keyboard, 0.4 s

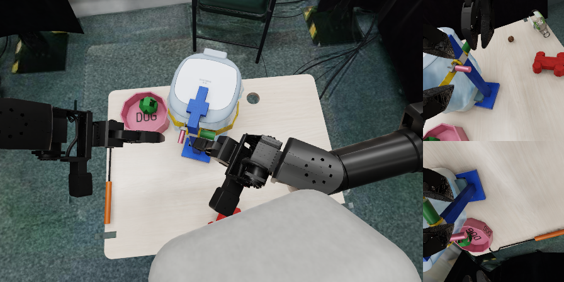R -25 701 208, -50 80 33, -75 -59 31, 35. L -145 656 223, 64 75 19, -77 61 19, 42. Camera 914, 0 95 31, 100 0 0

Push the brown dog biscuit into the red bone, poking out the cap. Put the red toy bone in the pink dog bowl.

R> d38 f17 s26 k7 e1 l1 L> d26 f25 s27 k1 e2 j6
